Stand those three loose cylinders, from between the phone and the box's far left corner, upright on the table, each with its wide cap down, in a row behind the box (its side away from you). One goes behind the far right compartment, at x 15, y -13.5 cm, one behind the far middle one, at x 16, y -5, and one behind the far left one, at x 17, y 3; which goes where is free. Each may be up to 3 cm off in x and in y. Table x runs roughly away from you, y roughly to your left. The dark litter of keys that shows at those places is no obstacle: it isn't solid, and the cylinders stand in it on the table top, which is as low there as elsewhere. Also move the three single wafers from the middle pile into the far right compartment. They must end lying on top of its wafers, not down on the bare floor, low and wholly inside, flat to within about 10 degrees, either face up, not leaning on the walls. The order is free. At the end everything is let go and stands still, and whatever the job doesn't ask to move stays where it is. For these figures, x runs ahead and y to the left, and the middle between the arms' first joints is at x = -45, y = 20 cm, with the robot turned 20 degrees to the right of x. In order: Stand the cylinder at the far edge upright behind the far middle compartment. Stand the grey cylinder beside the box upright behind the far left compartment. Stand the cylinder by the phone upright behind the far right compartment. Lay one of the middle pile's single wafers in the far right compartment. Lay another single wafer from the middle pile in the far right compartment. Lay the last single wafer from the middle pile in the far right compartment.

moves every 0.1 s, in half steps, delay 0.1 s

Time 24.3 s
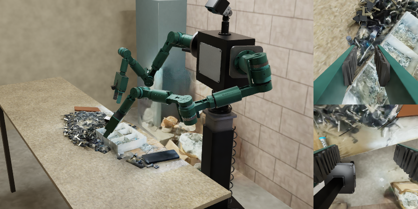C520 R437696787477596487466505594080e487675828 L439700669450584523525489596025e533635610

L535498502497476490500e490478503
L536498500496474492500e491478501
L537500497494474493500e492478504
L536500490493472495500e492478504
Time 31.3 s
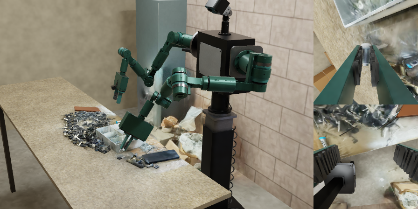C520 R437696787477596487466505594080e487675828 L459709647449581473583555509012e526606618

L499498502448584472500
L500498500448584472500
L500498500448582472500
L497498501448582472500
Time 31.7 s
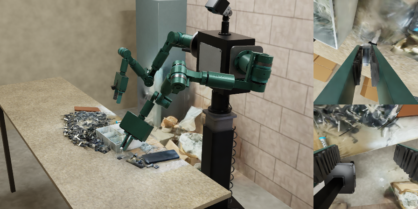C520 R437696787477596487466505594080e487675828 L460709647449581473574526438012e526601623

L497498501471546485500
L500498500494510498500
hold
hold
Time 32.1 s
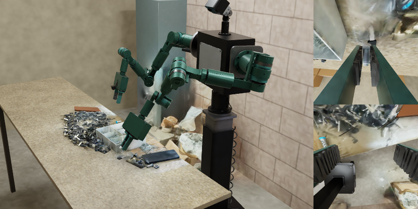C520 R437696787477596487466505594080e487675828 L460709647449581473555507417012e526598626

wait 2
L489502496500514504500
L479502494499530508500
L476502491498536510500
L475502493498536510500
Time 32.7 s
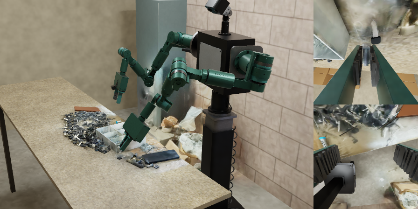C520 R437696787477596487466505594080e487675828 L457709647442579481542509410012e526598621

L475504493498536510500
L474504495498536510500
L476504495498536510500
L476504495498534510500
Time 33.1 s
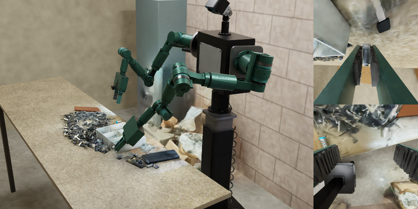C520 R437696787477596487466505594080e487675828 L451709646432574497516510402012e526601609

L475504497498534510500
L477504498498536510500
L479504499500536511500
L478504501500536511500
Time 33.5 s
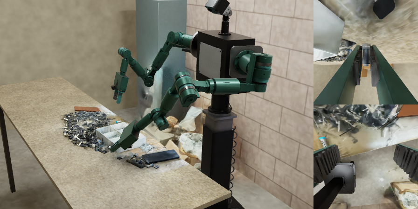C520 R437696787477596487466505594080e487675828 L445710646428568517485509401012e530610594

L478504501499536508500
L480506501499536508500
L482506502498536510500
L487510501498534510500
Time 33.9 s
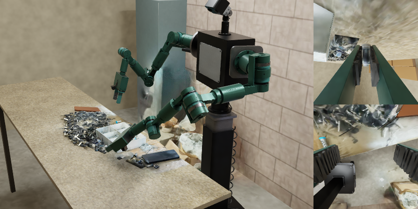C520 R437696787477596487466505594080e487675828 L440710647431563536458506409012e537624583

L489508502498534510500
L492510505499536508500
L493510508499534508500
L493508514501534509500
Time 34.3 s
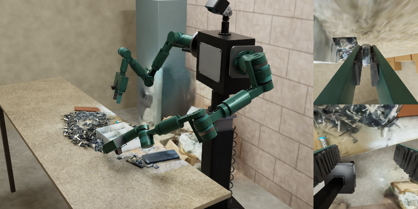C520 R437696787477596487466505594080e487675828 L437711647436559549439500421012e545641581

L497514509503520503500
L502516507
L503514503
L500508500
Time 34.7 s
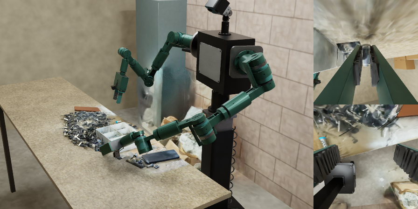C520 R437696787477596487466505594080e487675828 L437714648441557557430499429012e546648588

L499506502
L499508502
L500510500
L502510501
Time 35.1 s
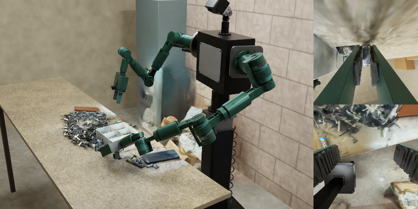C520 R437696787477596487466505594080e487675828 L437715648441557557430499429012e546649590

L502508501
L500504500
hold
hold
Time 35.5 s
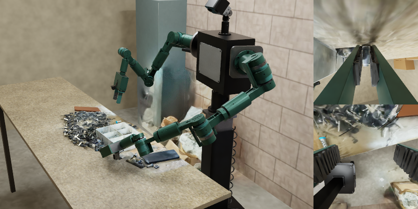C520 R437696787477596487466505594080e487675828 L437716648441557558430500429012e546650591

hold
L500500500498500499514
L500500500500500500514
L500500500500500500509
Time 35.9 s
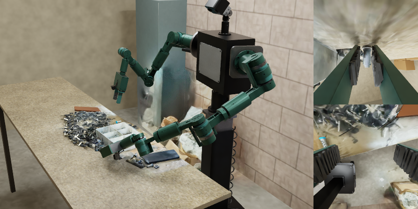C520 R437696787477596487466505594080e487675828 L437717649442557558429499429025e546650591

hold
hold
hold
L500474500
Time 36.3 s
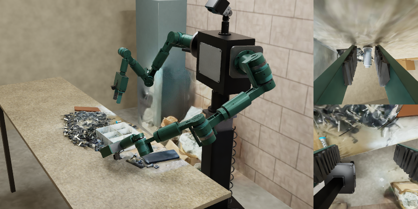C520 R437696787477596487466505594080e487675828 L437717649442557558430500429025e546649590

L501448498
L500438483
L504438472
L503464480
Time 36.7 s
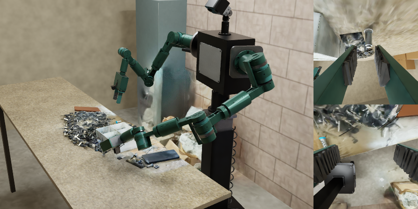C520 R437696787477596487466505594080e487675828 L438705647442557558429500429025e546643583

L498488493
L500500500
hold
hold
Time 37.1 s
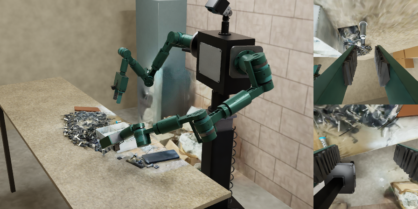C520 R437696787477596487466505594080e487675828 L438703646441557557430499429025e546640580

hold
hold
L504500495e505500493
L516500487e513496477
L531500473497500501500e522490457
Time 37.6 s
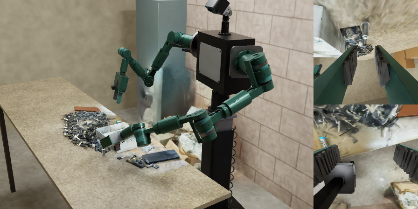C520 R437696787477596487466505594080e487675828 L439703646442557558429499429025e548640577

L546498462e534484442
L559496456e544480433
L572494456498500499500e552478428
L577488458e557476427
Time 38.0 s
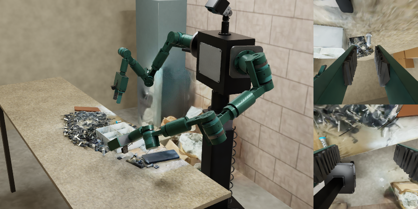C520 R437696787477596487466505594080e487675828 L450703639442558557429499429025e554637566

L580484461e561474433
L579482470e561474439
L568480476502498501500e554478452
L553482483e543482465
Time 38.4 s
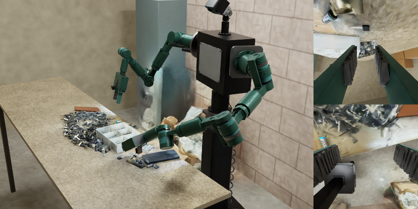C520 R437696787477596487466505594080e487675828 L468699632442558557429499429025e566632553

L532490488e527488480
L513496494e512496492
hold
hold
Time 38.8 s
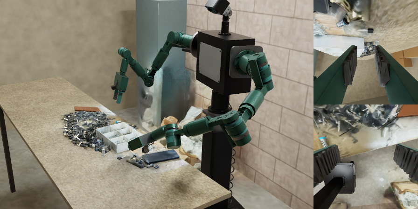C520 R437696787477596487466505594080e487675828 L472698631442558557430499429025e571630549

hold
hold
R499502491498498499500e499500497
R495504466496490500500e498500489
R493506431491482501500e496498475
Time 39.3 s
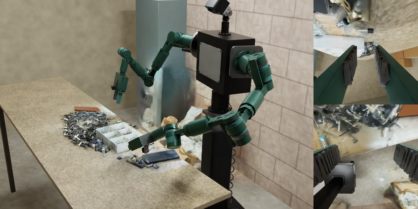C520 R436697785477596485463506593080e487675826 L472698631442558557430499429025e571630549

R493508397487474501500e494496464
R497510364484466503500e491494454
R504508339482460502500e488490445
R514506318480454503500e489486436
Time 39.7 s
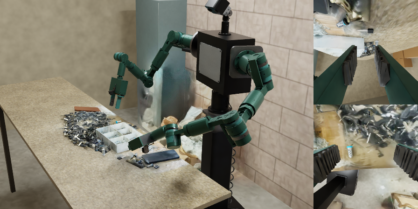C520 R436699762480594472445513583080e486674819 L472698631442558557430499429025e571630549

R528502302478452507500e491482433
R546498293478452509500e490478430
R561494294478452509500e490472428
R574492299479452511500e491468426
